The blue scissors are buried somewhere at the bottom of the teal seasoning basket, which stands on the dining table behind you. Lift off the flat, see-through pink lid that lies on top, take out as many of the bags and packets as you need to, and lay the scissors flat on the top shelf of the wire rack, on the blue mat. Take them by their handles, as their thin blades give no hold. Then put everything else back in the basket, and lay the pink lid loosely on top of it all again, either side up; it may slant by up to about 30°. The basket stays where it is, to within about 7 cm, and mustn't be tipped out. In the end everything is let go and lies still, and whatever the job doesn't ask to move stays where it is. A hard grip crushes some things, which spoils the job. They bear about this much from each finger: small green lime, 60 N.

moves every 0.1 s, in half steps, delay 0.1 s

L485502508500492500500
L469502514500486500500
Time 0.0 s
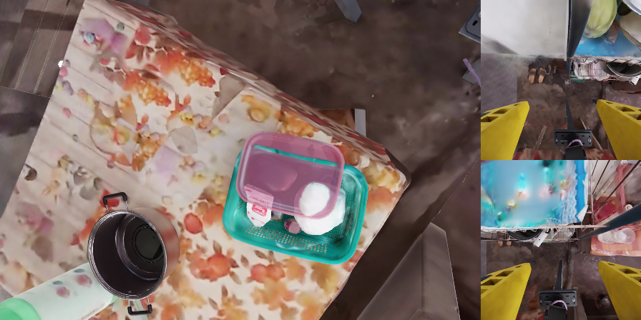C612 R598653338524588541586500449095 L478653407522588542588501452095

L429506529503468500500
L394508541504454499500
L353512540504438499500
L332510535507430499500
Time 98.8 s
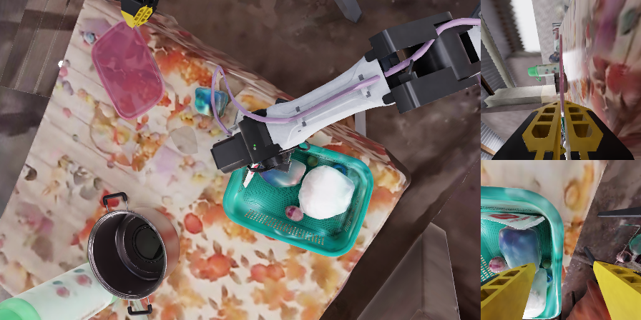C612 R448712235485599498522505597083 L354710297456506410504600505002

R471470389503504524505
R473494406503506521500
R475494436498508518500
R473480449490508519500
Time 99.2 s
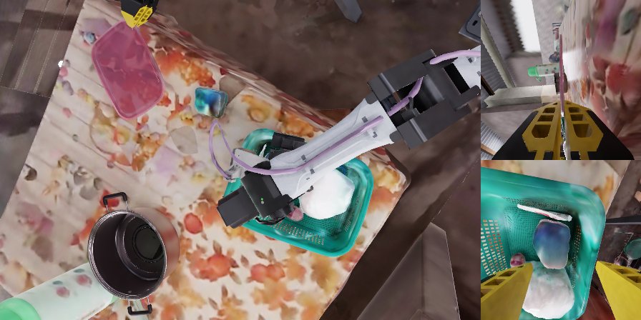C612 R448713220478597510519495598088 L354710297456506410504600505002

R470466460485506519500
R468460461482504519500
R471462462479502516500
R474466462478502514500
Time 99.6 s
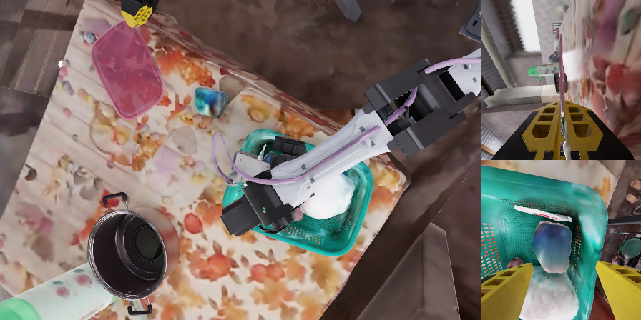C612 R447712220476596513522492597088 L354710297456506410504600505002

R475468460478500514500
R475468460478500514500
R477468462479500513500
R481472466481500512500
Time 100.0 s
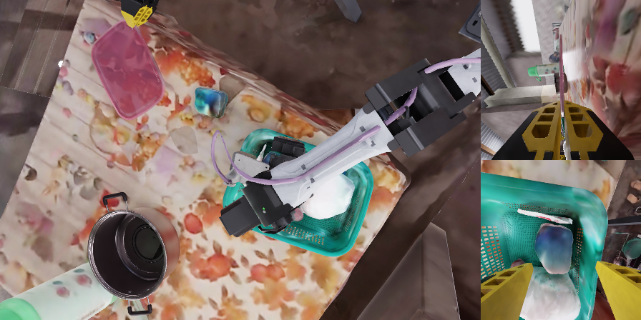C612 R446712219474596512523495597088 L354710297456506410504600505002

R487478474485498508500
R497486484491498502500
R500488492
R502488496
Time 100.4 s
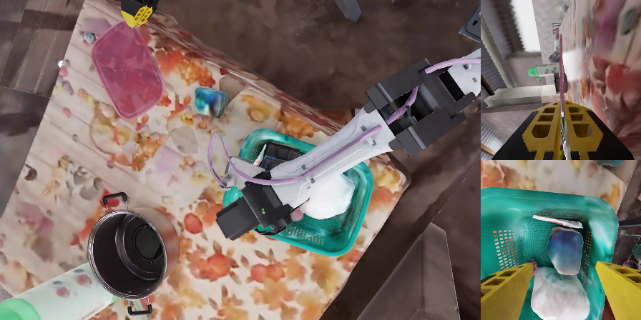C612 R444710216471596505523502597088 L354710297456506410504600505002

R503490500
R503494503
R501494504
R501494504
R501494504
R501494504
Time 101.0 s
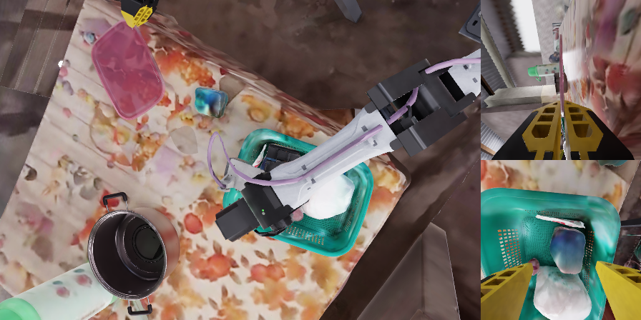C612 R444709215471596504523503597088 L354710297456506410504600505002

R501494504
R500494503
R500496503
hold
